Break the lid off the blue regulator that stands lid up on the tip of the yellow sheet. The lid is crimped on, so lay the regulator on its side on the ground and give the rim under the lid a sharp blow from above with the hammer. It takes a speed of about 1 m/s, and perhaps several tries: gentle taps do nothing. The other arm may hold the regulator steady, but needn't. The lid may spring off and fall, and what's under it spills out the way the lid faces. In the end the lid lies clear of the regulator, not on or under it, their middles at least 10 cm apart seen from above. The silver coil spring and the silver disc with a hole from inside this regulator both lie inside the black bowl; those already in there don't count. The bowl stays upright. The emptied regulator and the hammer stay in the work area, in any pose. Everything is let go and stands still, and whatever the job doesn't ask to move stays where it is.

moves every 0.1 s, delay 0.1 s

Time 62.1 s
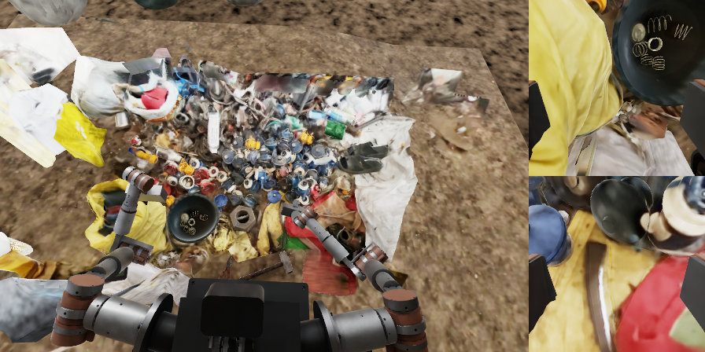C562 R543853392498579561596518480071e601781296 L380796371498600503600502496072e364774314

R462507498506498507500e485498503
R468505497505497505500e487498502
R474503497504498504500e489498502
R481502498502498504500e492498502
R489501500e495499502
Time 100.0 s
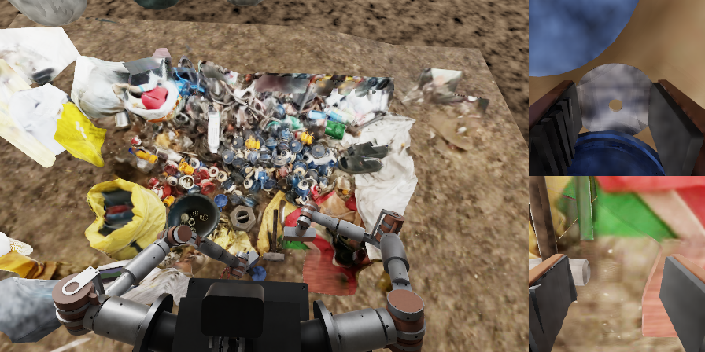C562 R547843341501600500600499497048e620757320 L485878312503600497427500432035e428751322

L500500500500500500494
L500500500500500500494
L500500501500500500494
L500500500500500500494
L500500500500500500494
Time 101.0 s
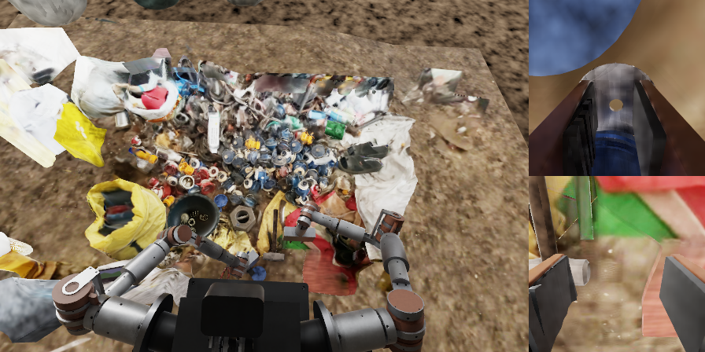C562 R547843341501600500600499497048e620757320 L485878312503600497427500432018e428751322

L500500500500500500494
L500500500500500500495
L500500500500500500495
L500500500500500500495
L500500500500500500495
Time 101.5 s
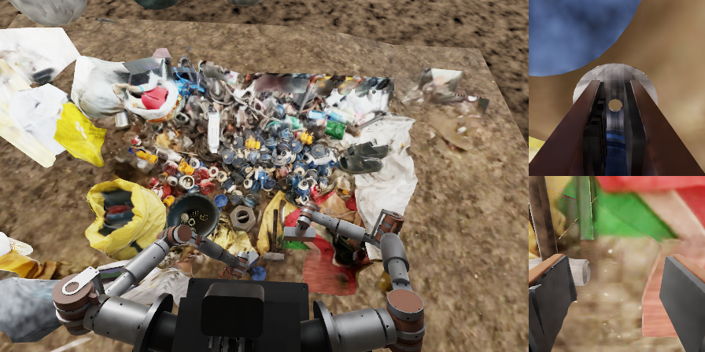C562 R547843341501600500600499497048e620757320 L485878312503600497427500432007e428751322

L500500500500500500495
hold
hold
hold
L500500500500500500507
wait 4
L500501500
hold
hold
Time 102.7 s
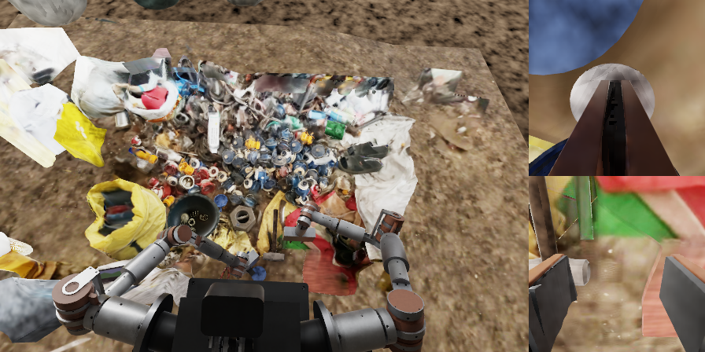C562 R547843341501600500600499497048e620757320 L485878312503600497427500432000e428751321

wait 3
L501501500
L502501500
L503500500
L503499499
L503499499e495507498
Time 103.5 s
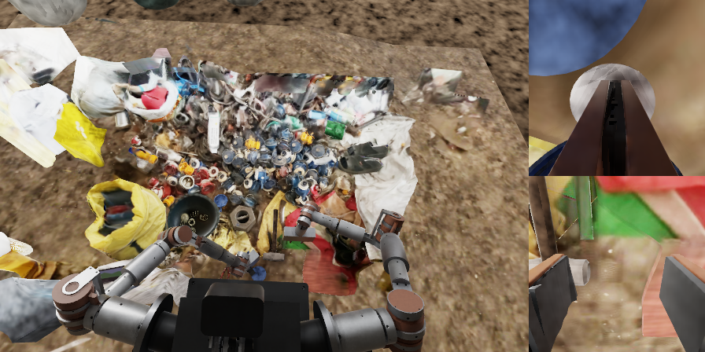C562 R547843341501600500600499497048e620757320 L486878312503600497427500432000e429751321

L503499499e494508497
L502500498
L502500499
L502500500
L502500499
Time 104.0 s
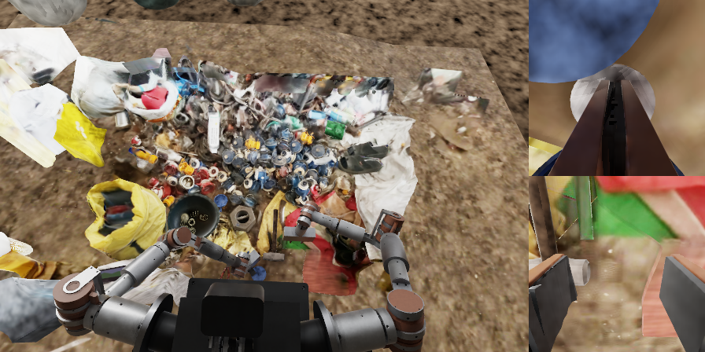C562 R547843341501600500600499497048e620757320 L487878312503600497427500432000e427753320

L503500499e496507497
L503500499e496508496
L503500499
L502500500
hold
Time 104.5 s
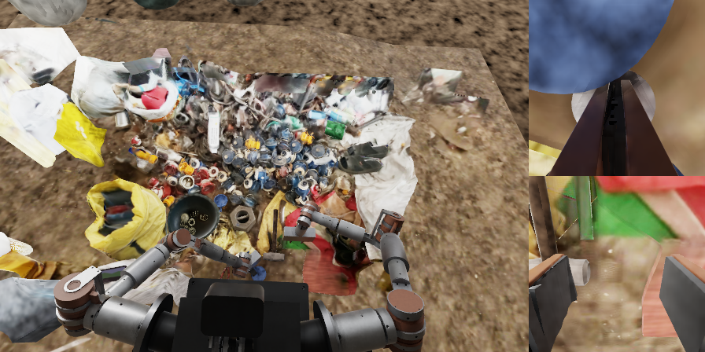C562 R547843341501600500600499497048e620757320 L488878312503600497427500432000e427755319

hold
hold
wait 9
L499496501500500500540
L498491502500500500540
L498494502500500500540
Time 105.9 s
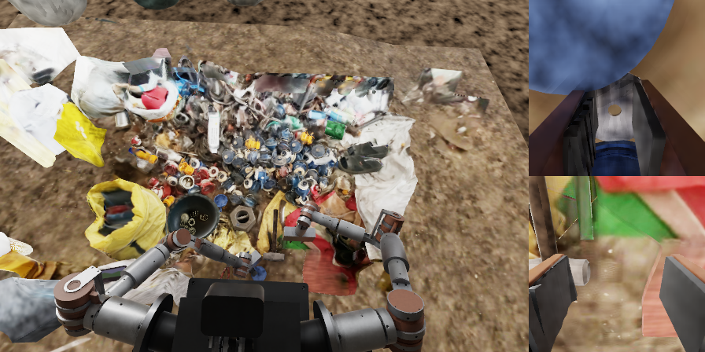C562 R547843341501600500600499497048e620757320 L488877311503600497427500432029e427755319

L499498502500500500519
L500500500500500500505
hold
hold
Le510489503
Le520478504
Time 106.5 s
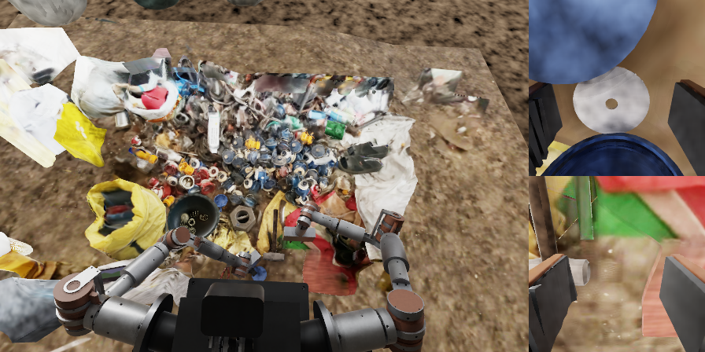C562 R547843341501600500600499497048e620757320 L488876312503600497427500432059e427753320

L499499503e525475502
L499499502e527474499
L499500503e524478498
L498500505
L497500504
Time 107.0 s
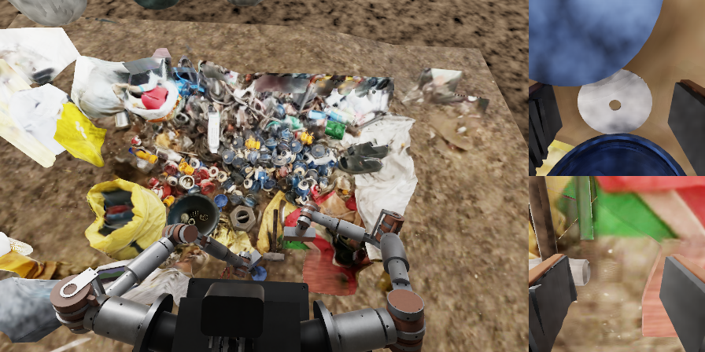C562 R547843341501600500600499497048e620757320 L488876312503600497426500432059e435745321

L498500502
hold
hold
hold
hold
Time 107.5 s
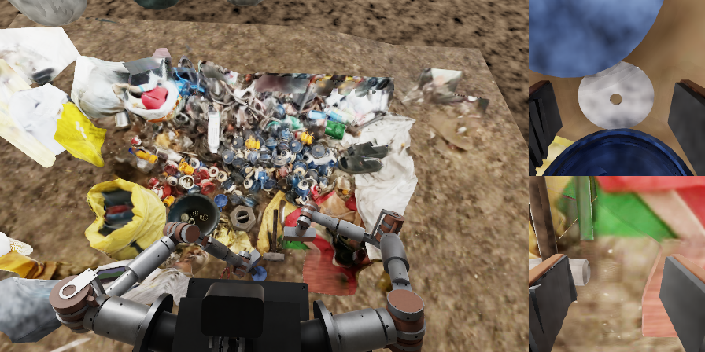C562 R547843341501600500600499497048e620757320 L488876312503600497427500432059e437743320

hold
hold
hold
L500501500500498500500
L500502501501496501500
L500503500501496501500
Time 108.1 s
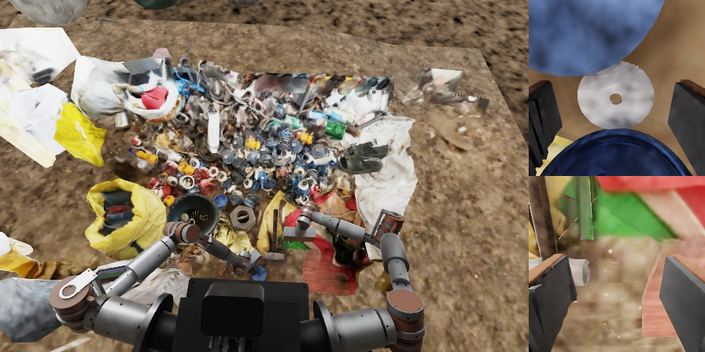C562 R547843341501600500600499497048e620757320 L488876312503600497428501431059e437743320

L500503500501496501500e490512500
L499503500500496501500e487514501
L500503499500496500500
L499502500501496500500
L499502500501496501500
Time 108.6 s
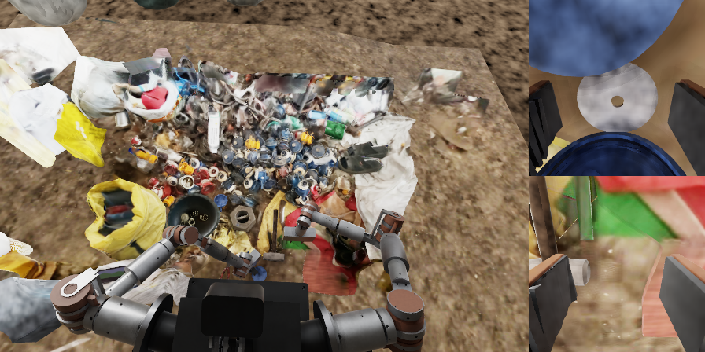C562 R547843341501600500600499497048e620757320 L488877313502600499433501426059e435746319

L500503500500496501500e492512497
Le488513499
L500502498
L500502500
L500502500
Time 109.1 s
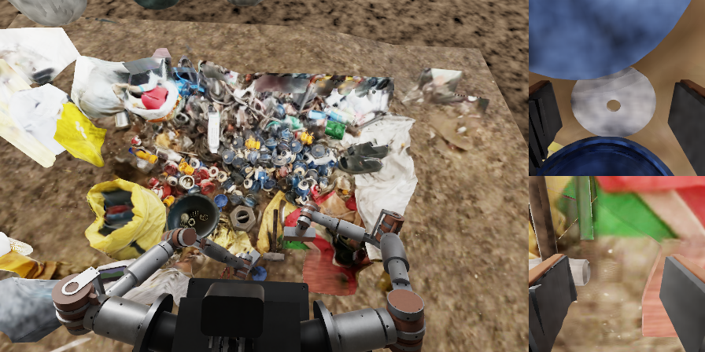C562 R547843341501600500600499497048e620757320 L488878312501600500436500423059e433750319

L500502500e493509498
L500500500
L500500500
hold
hold
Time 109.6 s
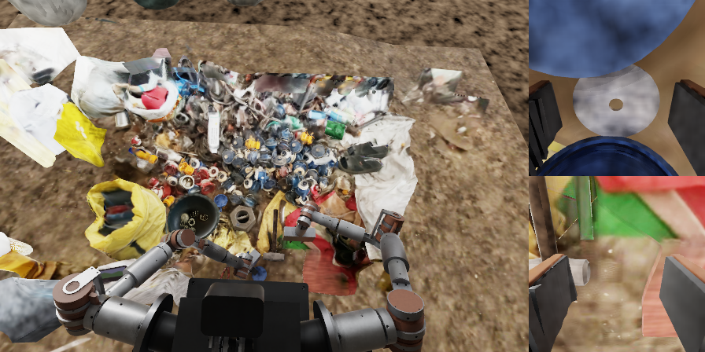C562 R547843341501600500600499497048e620757320 L488878313501600500436500423059e432752318

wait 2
L500500500501501500495
L500500500501501500495
L500500500500500500494
L500500500500500500494
L500500500500500500494
L500500500500500500494
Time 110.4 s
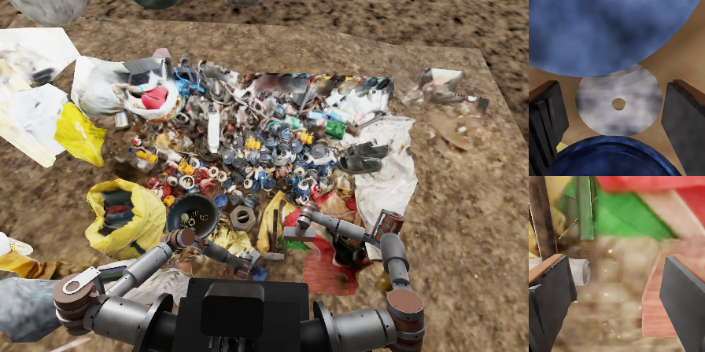C562 R547843341501600500600499497048e620757320 L488878313501600500436501423050e431752318

L500500500500500500494
L500500500500500500494
L500500500500500500494
L500500500500500500494
L500500500500500500495
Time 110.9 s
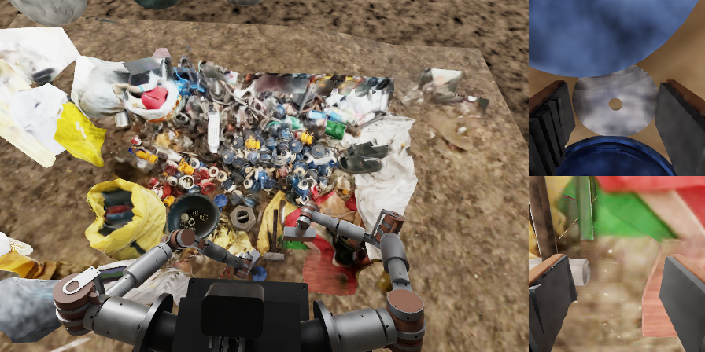C562 R547843341501600500600499497048e620757320 L488878313501600500436501423043e431752318

L500500500500500500494
L500500500500500500495
L500500500500500500495
L500500500500500500507
hold
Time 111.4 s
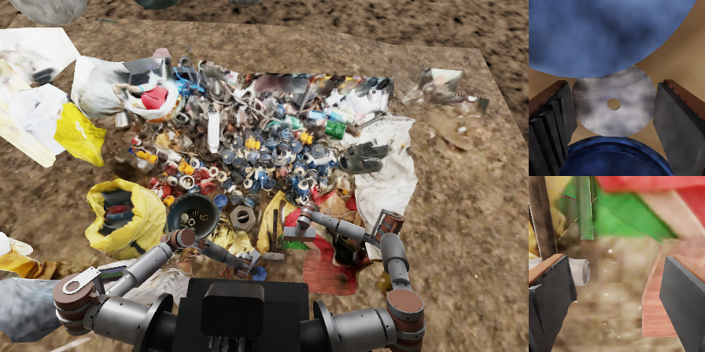C562 R547843341501600500600499497048e620757320 L488878313501600500436501424042e431752318

hold
hold
L499499497498500500500
L498497493495500500500
L496496489494500500500
L495495487495499500500
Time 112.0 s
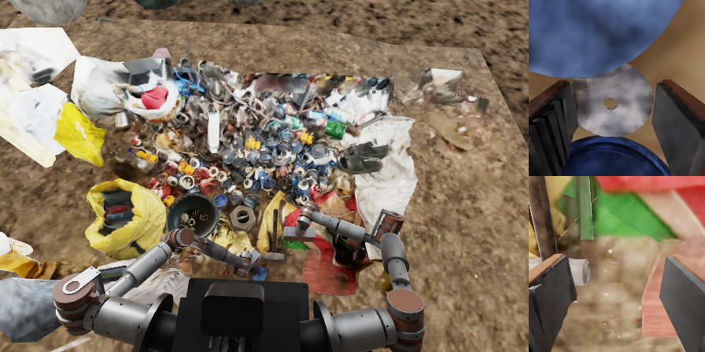C562 R547843341501600500600499497048e620757320 L487878311501600496435498424040e431752319

L497496492e491504503
L499498499e493505500
L500500500499500500507
hold
hold
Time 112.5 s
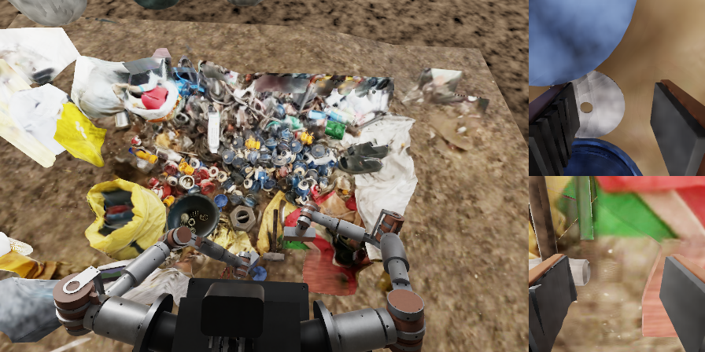C562 R547843341501600500600499497048e620757320 L486876308501600492435494424039e428752320

hold
L500500500500500500507
Le510489502
Le521479502
L499499502e526475500
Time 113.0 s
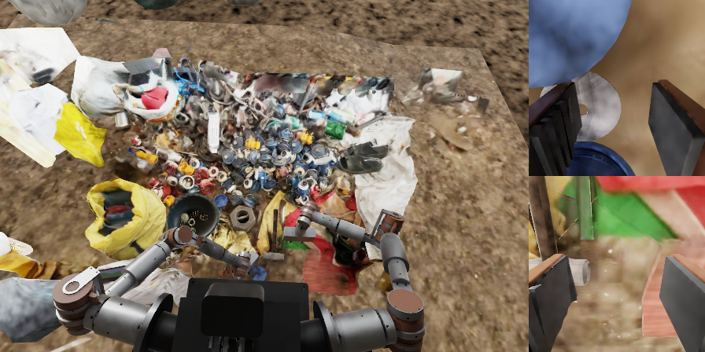C562 R547843341501600500600499497048e620757320 L486877308501600491436494423037e430751320

L499500502501500500507e528475497
L499500504e526478495
L498500506
L498500505
L498501503500499500507
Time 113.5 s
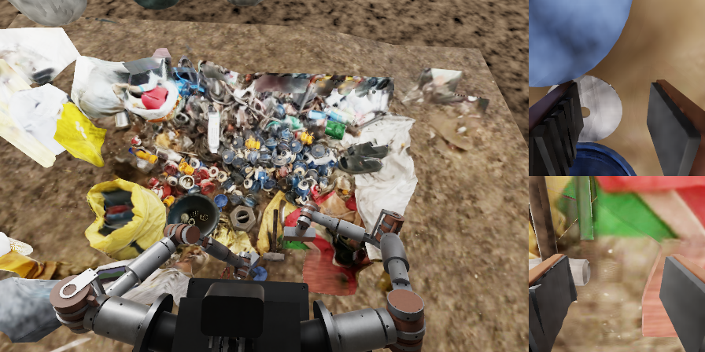C562 R547843341501600500600499497048e620757320 L486877308501600492435494424035e438743320

L499501503
L500500501
hold
L500500501500500500507
hold
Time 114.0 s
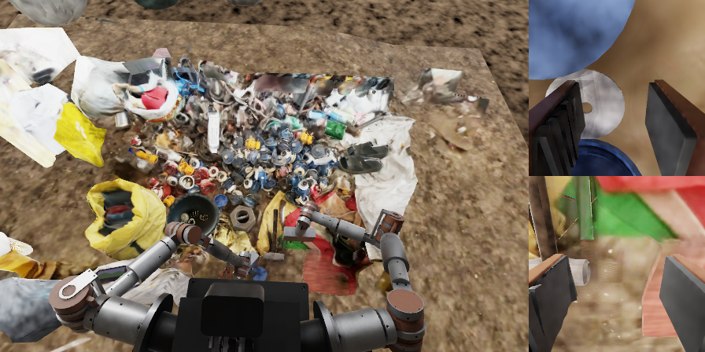C562 R547843341501600500600499497048e620757320 L486877308501600492436494423032e439742319

hold
hold
L500500500500500500507
L502500507503500500525
L505500514505500499526
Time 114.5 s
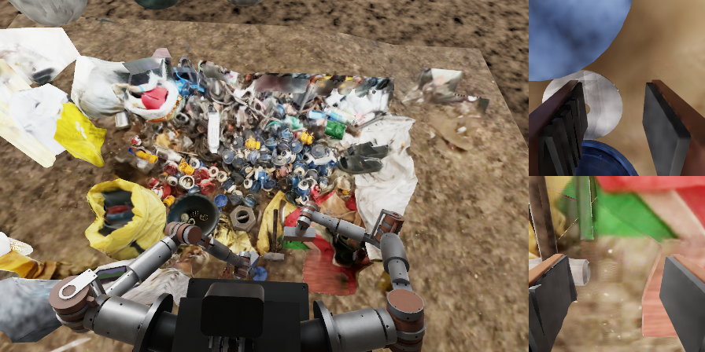C562 R547843341501600500600499497048e620757320 L486877308501600492436494423038e439742319

L504500513505501499509
L503500510504500499500e491507503
L498500508e483510508
L491501506
L489500508
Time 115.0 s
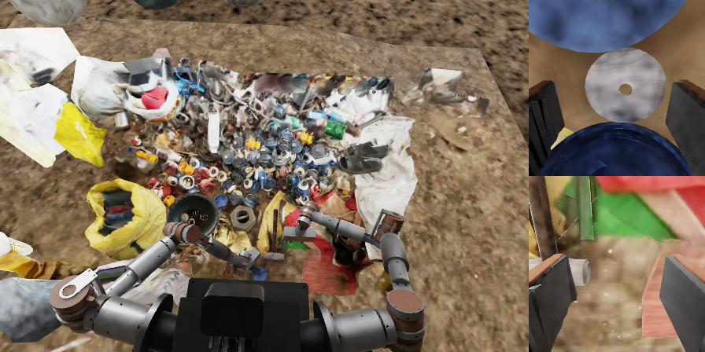C562 R547843341501600500600499497048e620757320 L487877315502600499435501424056e437743320

L489500509
L494500506e488506505
L498500502e491507502
hold
hold
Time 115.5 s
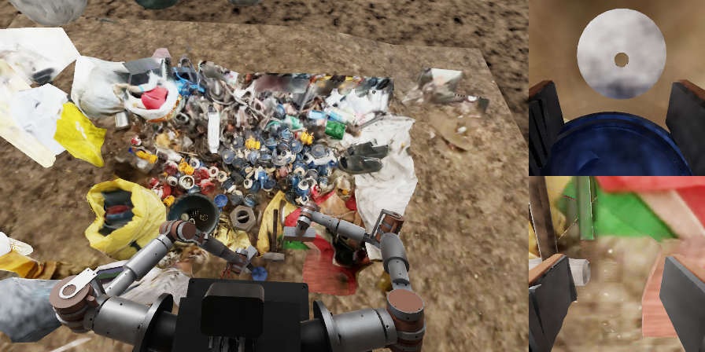C562 R547843341501600500600499497048e620757320 L484876317503600499435501424056e433743323

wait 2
L504501495
L509502491501499501500
L509503490
L508503490e497513493
L504502495e493511497
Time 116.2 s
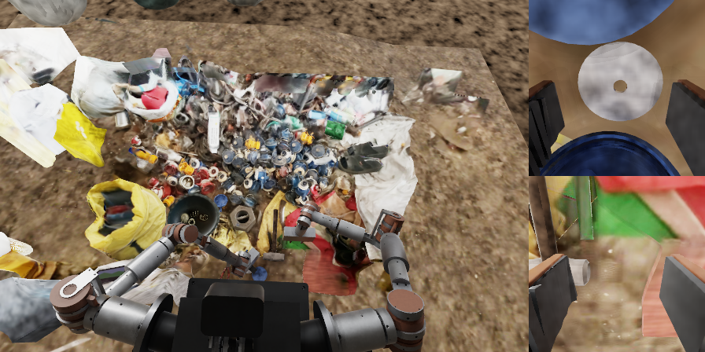C562 R547843341501600500600499497048e620757320 L487877314502600500436501423056e435745320

L502501497
hold
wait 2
L500501500
L500503500
L500502500
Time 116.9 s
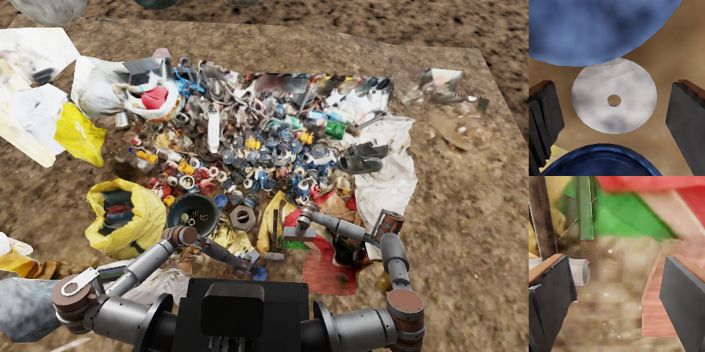C562 R547843341501600500600499497048e620757320 L487878313502600500436501423056e434748319

Le496505499
Le496505499
hold
hold
hold
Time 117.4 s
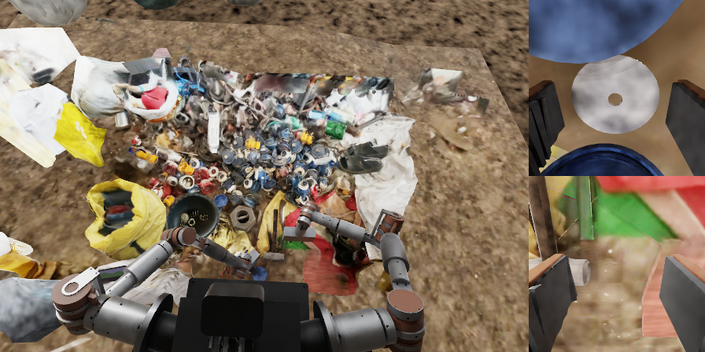C562 R547843341501600500600499497048e620757320 L487878313502600500436501423056e433749319

L500501500
L500502500
hold
Le496505499
Le496505499
hold
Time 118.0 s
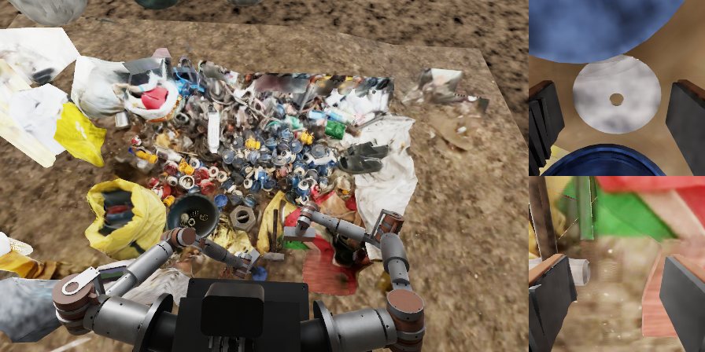C562 R547843341501600500600499497048e620757320 L487878313501600500436501423056e432750319

hold
hold
L500500499499500501500
hold
hold
Le496504499
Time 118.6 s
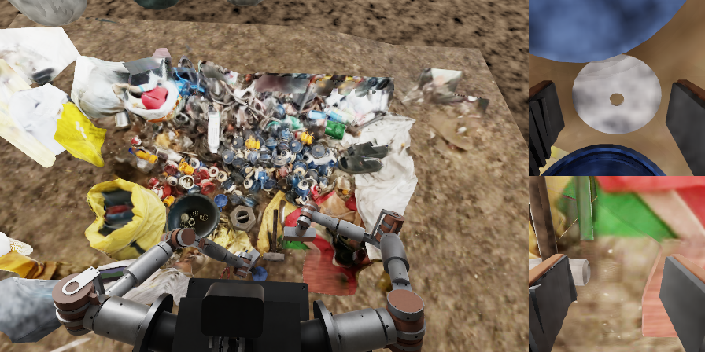C562 R547843341501600500600499497048e620757320 L487878313501600499436500423056e432751319

Le496504499
hold
hold
hold
L500501500499500501500
L500501500498500501500
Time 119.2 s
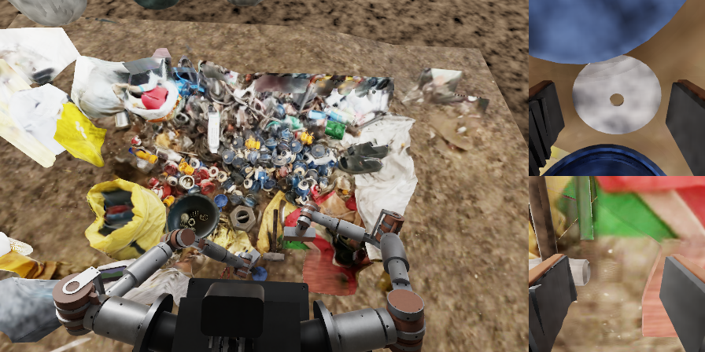C562 R547843341501600500600499497048e620757320 L487878313500600499436499423056e431751318

hold
hold
L500500500500500500500
L500500500
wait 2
L500502498
L501504496
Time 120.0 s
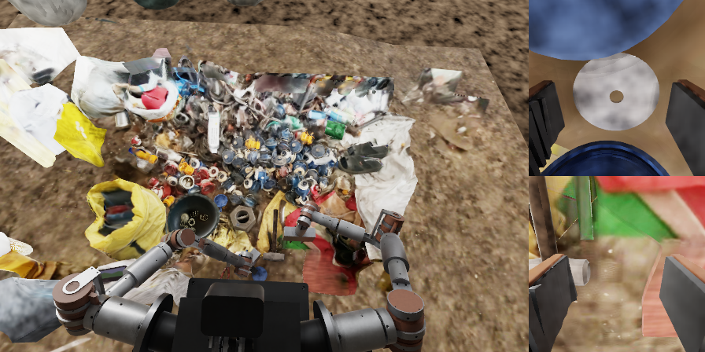C562 R547843341501600500600499497048e620757320 L487878313500600498436498423056e431751318

L501503498
hold
L500500500500500500500
L500500500
hold
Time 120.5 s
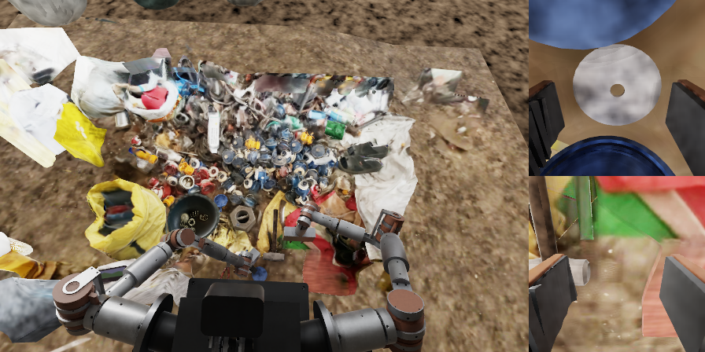C562 R547843341501600500600499497048e620757320 L487878314499600499436498423056e431751319

hold
L502501498
L504503496
L502502498
hold
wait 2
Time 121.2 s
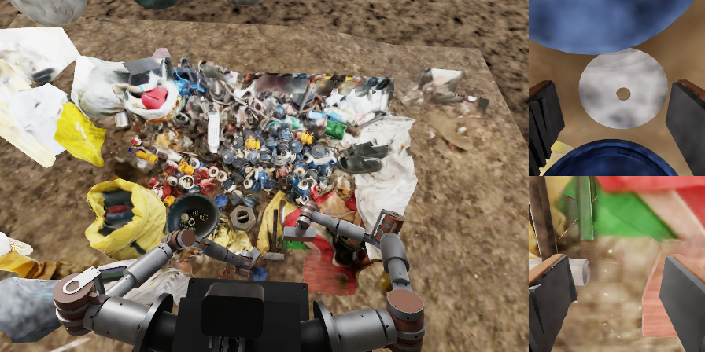C562 R547843341501600500600499497048e620757320 L487878314499600499437499423056e432752318

L500501500
L500501500
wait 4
L500501500
hold
L499501500500500500495
L499501500500500500495
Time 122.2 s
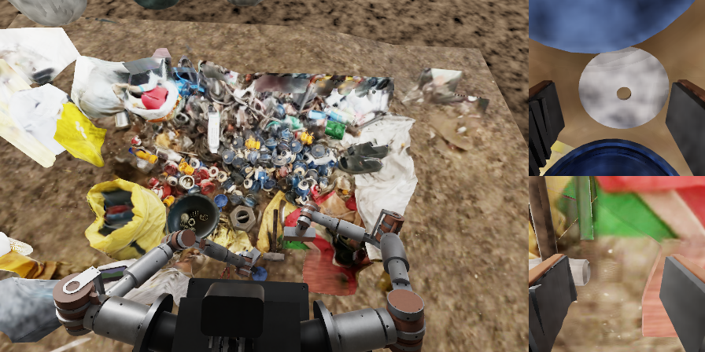C562 R547843341501600500600499497048e620757320 L487878315499600500437499423055e432752317

L500500500500500500495
L500500500500500500495
L500500500500500500495
L500500500500500500495
L500500500500500500495
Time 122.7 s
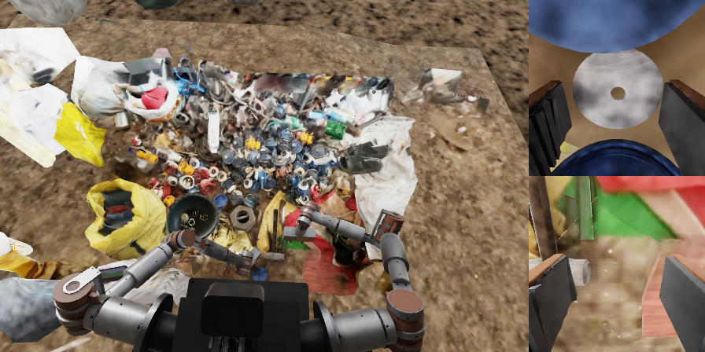C562 R547843341501600500600499497048e620757320 L488878315500600500437500422047e432752317

L500500500500500500495
L500500499500500500495
L500500500500500500495
L500500500500500500508
hold
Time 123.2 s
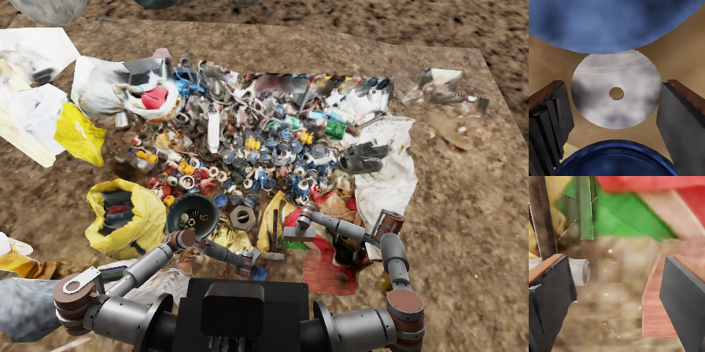C562 R547843341501600500600499497048e620757320 L488878315500600500437500423045e432752317

hold
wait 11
L500498500
L499496500
L498493502
L497491504
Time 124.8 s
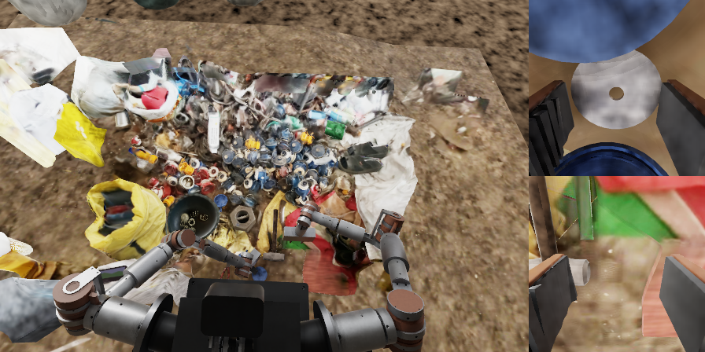C562 R547843341501600500600499497048e620757320 L487878313499600499436499423045e432752318

L498494503e492502504
L500498501e494505500
hold
hold
hold
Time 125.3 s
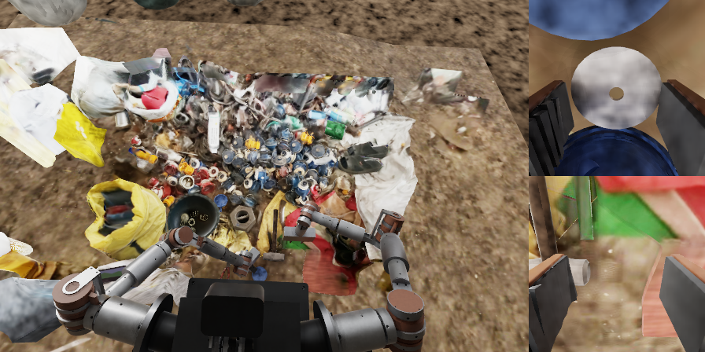C562 R547843341501600500600499497048e620757320 L486876315499600500436499423045e429750321

L500491501
L500482501
L501466502
L501454502
L490449513e475469531
L478448522500500498500e461468535
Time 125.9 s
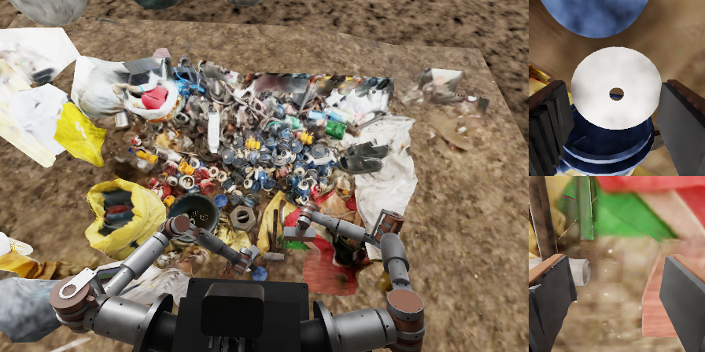C562 R547843341501600500600499497048e620757320 L485860314498600499436498423045e425741329

L465459532499499496500
L456470538500500496500
L451475540500499497500
L451476539499499497500
L450481541499499496500
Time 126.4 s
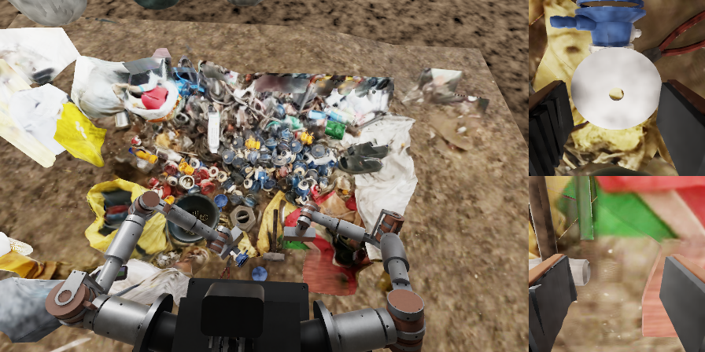C562 R547843341501600500600499497048e620757320 L465842332504600498436501423045e399727345

L449486541499499496500
L447492540500499497500
L447497540500499497500
L447502539499499497500
L447504539499498497500
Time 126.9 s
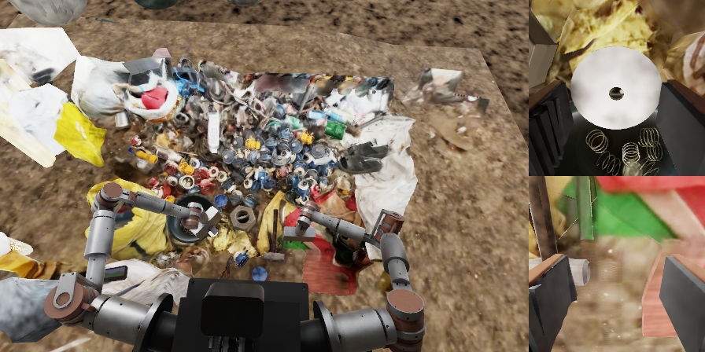C562 R547843341501600500600499497048e620757320 L439837353511599495436504424045e370719347

L455504533499498497500
L463503527500499497500
L476502518
L484502511e494498498
L493501506
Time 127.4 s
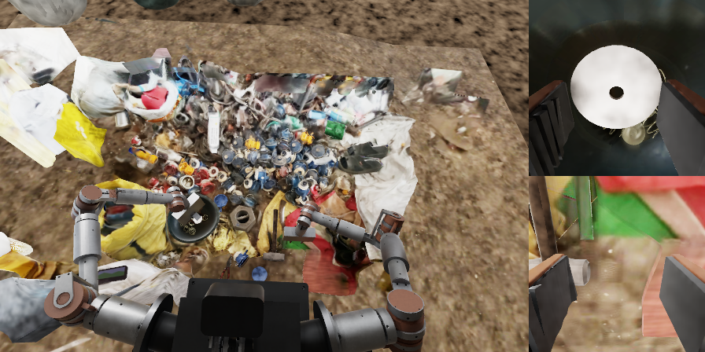C562 R547843341501600500600499497048e620757320 L420839368515599495437506423045e355718344

L498500502
hold
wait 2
L501507500
L503516499
L505529497
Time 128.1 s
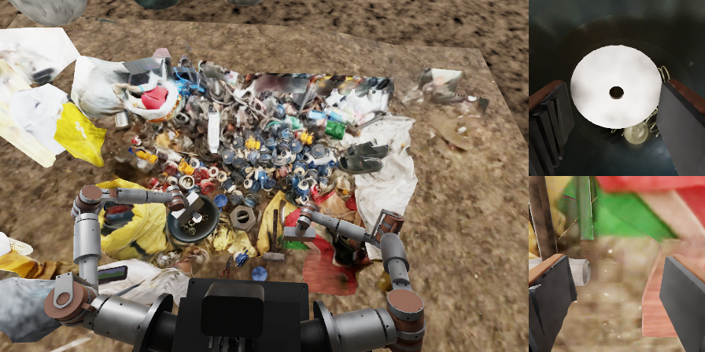C562 R547843341501600500600499497048e620757320 L420840369516599495437506422045e356719344

L506539496
L507544496
L508546496
L505538496
L502529496
